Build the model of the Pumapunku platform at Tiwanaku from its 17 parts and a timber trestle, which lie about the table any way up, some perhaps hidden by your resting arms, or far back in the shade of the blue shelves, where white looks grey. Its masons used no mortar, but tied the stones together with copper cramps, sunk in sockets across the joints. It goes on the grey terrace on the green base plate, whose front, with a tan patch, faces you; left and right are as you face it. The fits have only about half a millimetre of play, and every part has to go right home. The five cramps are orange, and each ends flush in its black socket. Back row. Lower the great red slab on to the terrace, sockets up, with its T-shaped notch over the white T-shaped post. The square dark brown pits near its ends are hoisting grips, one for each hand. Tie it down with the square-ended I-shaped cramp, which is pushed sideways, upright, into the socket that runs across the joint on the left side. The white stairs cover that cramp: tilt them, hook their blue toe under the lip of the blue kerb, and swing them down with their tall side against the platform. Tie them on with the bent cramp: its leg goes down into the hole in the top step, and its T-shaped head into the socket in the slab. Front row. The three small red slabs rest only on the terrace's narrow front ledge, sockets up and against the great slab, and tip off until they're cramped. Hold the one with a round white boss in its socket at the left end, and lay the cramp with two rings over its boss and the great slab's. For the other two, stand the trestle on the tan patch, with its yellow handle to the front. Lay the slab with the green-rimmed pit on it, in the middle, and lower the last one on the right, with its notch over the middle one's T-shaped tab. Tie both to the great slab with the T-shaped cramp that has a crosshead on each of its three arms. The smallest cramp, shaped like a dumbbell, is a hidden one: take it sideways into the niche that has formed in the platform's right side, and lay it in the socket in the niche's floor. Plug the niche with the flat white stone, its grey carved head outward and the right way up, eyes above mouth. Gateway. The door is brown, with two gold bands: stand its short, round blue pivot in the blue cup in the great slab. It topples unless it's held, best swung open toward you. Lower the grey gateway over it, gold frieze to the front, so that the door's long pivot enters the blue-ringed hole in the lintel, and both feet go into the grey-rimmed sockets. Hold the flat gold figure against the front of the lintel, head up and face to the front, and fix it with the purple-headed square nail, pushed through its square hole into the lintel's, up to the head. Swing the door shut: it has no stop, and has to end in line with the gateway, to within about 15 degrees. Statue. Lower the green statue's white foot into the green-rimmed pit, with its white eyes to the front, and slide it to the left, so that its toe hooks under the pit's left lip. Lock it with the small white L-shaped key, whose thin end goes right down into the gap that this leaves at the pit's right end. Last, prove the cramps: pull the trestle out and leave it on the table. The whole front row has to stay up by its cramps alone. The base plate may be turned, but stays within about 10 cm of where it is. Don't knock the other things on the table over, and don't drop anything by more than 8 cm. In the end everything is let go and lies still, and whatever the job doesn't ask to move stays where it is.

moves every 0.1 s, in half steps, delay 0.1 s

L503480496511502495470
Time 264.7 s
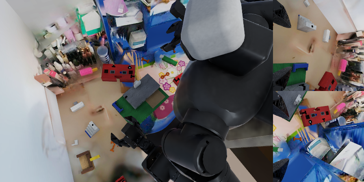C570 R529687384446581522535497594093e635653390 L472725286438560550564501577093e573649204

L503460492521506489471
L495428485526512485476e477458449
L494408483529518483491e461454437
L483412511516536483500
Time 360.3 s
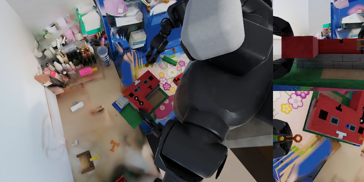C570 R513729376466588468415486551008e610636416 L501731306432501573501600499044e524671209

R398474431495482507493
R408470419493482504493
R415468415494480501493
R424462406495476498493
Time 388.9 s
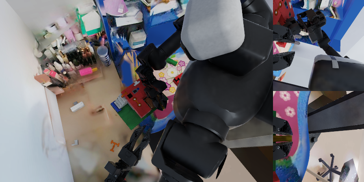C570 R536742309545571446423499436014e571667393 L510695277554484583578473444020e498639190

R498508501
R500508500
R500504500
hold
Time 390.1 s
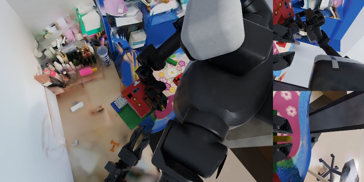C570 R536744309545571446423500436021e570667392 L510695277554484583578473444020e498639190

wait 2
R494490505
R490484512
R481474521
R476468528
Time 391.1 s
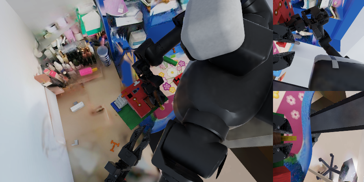C570 R532737314545571445423499436021e569664395 L510695277554484583578473444020e498639190

R498498505
R500498504
R500498504
R499498503
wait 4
L491482496494510505540
L482464491487520509540
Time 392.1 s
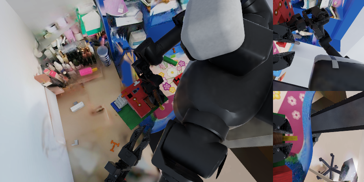C570 R532736314545571446423499436021e569664395 L510695277555485582577472443025e497636190

L463434485480528519540
L461416480476534523530
L458402474476534528518
L465398471476532528509
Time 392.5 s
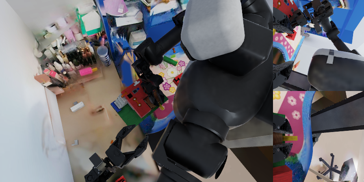C570 R532736314545571446423499436021e569664395 L504682273571505570568472432072e488613190

L475398463475528530500
L486396458474526533500
L500402442477518534500e548316559
L510410430480512537500e582332557
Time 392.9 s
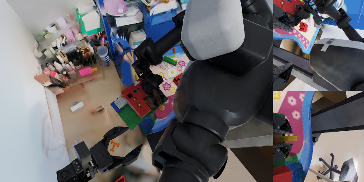C570 R532736314545571446423499436021e569664395 L499661264579533552560473425077e489578197

L521430413484500539500
L527442406490492543500
L535464404499484543500
L540482406508482543500
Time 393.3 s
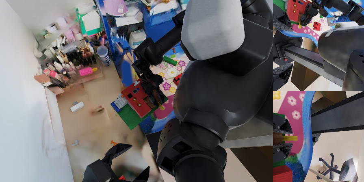C570 R532736314545571446423499436021e569664395 L504647246566560546566485426077e512554203

L544512410514484540500
L544536410514484538500
L536562424514488531500
L527582433511490526500
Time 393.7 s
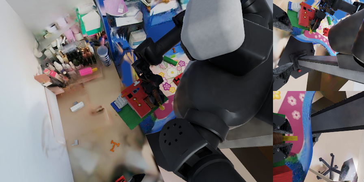C570 R532736314545571446423499436021e569664395 L513651227543571555572509432077e540560194

L509596446511496521500
L496608453506498517500
L479610463504500512500
L467608470502500508500
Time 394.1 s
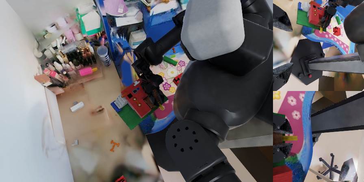C570 R532736314545571446423499436021e569664395 L515672214532575558572522434077e551582183

L453606479499502507500
L444606483497504504500
L435602490496506502500
L430598495493506499500
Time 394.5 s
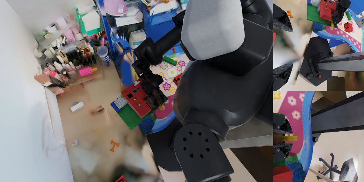C570 R532736314545571446423499436021e569664395 L506694208531577556569522431077e543602177

L421594499490508498500
L418594501487512497500
L413588501482516496500e368532513
L411582498478516496500e354516526
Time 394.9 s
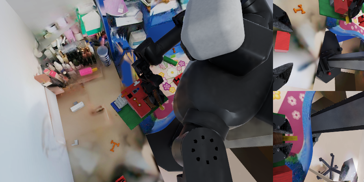C570 R532736314545571446423499436021e569664395 L491713207535581547565515425077e524615176

L421572490475518495500
L436566485475518495500
L471554497486510498500
L504544504495504498500
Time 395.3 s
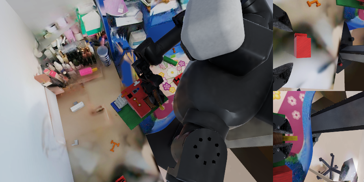C570 R532736314545571446423499436021e569664395 L476728205541586530557501418077e500617183

L513524503
L504506500
hold
hold
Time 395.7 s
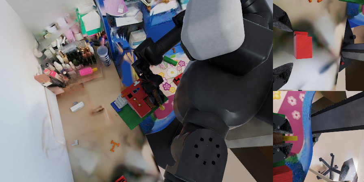C570 R532736314545571446423499436021e569664395 L477732206542586528556500417077e496617185

hold
L506518508
L516536514
L526540516
L527540513
L522530509
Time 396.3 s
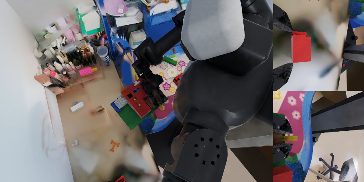C570 R532736314545571446423499436021e569664395 L479738209541587529557501418077e493618186

L520522504
L512512501499502498460
L509504500497502499460
L504500500500500500460
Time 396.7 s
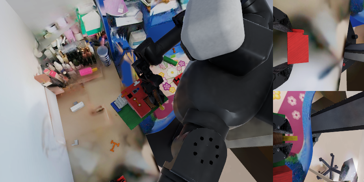C570 R532736314545571446423499436021e569664395 L481742209542587528556500417068e490618188

L503500501500500500460
L503500501500500500460
L503500501500500500460
hold
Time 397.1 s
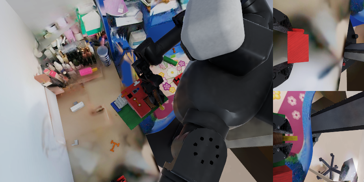C570 R532736314545571446423499436021e569664395 L482742209542587528556499417066e491618187

hold
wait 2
R483486511495500498514 L500484500
R467470519491500496514 L500466500
R436450528488504495510 L499438521507500501490
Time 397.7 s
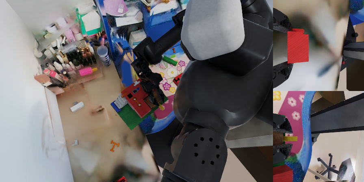C570 R530734316546569444423499436028e568663396 L483740208543587526555498417066e494618186

R423432530484506495500 L502416539513502498490
R411422523486512498500e452466511 L519436578523508493490
R410418512487514500500e453462513 L538466606529512487490
R416412493490516498500 L553482614529516483490e440494528
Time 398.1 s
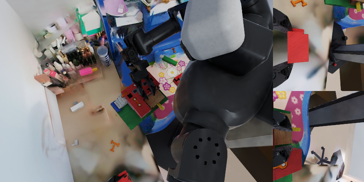C570 R515719320545560434419495441034e560659397 L486728219547582534553505415066e502617182

R422410479494520496500 L556488611528516484490e429496536
R431406456498522496500 L558488607526518485490
R438406444502526495500 L560488606527516487490
R456410430511528495500e470458515 L562486605526514489490
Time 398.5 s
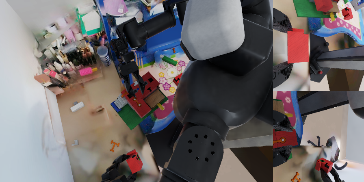C570 R500701315535557425410498456034e554653398 L496725243558568544545518412066e489617189

R469418426520530495500e463452512 L567482603524514490490
R491438437528524502500 L567480603524512490490
R503454447534522505500 L571480601524512490490
R508478471542518517500 L575484599525512492490
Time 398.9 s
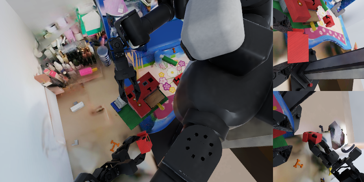C570 R493688302520568430402507479034e547644400 L508722264566556550539531413066e480620196

R511496490549512527500 L575484601526512494490e468536543
R503516514551502535500 L570488604526510494490e472546547
R492524529549492540500 L564492609529508495490
R481532547547488544500 L550496613530504496490
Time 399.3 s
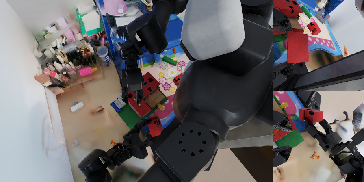C570 R493689303498590457401492488034e537633398 L522720285571544555535546418066e474627206

R474532551543480545500 L541496616529500499490
R472532559542474544500 L524494611527498500490
R472530564541470542500e483414502 L515486605527496500490
R480530566538462539500e496412509 L506488578521496501490e501538533
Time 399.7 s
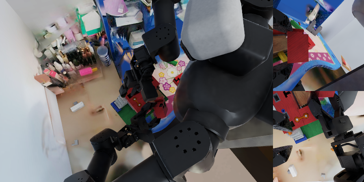C570 R486695314470594483411466469034e532619397 L528719308571532563535561429066e469636218

R482530567534458537500 L505488554515496499490e507530519
R500536572530454529500 L501494529508498498490
R516538568527448522500 L501496511
R543544568519444511500
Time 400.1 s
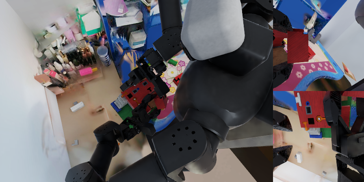C570 R483700325450586489439456434034e534603400 L529718317569527567536567435066e469640223

R565550568514442502500 L501496502
R584550565505450488500
R596546557500454478500
R586524546491462473500
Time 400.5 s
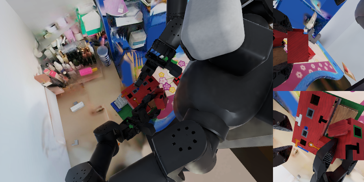C570 R500710334461588472471460413034e543588406 L529718317569527567536567435066e469641223

R584510538485470465500
R570476523477480462500
R560452512471484461500
R541438497469490466500
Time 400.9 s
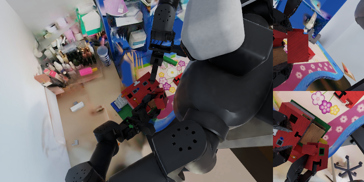C570 R520708338495588452479452415034e549579407 L529718317570527567536567436066e469641223

R529436490473496469500
R515476481484498481500e478504487
R498518479
R507520483
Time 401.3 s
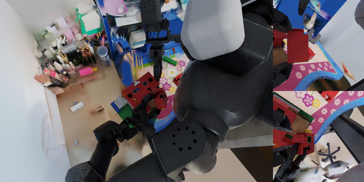C570 R525700335511578439472443422034e548578405 L529718317570526567536567436066e469641223

R507506492
R504502498
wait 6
R504516487
R510532475
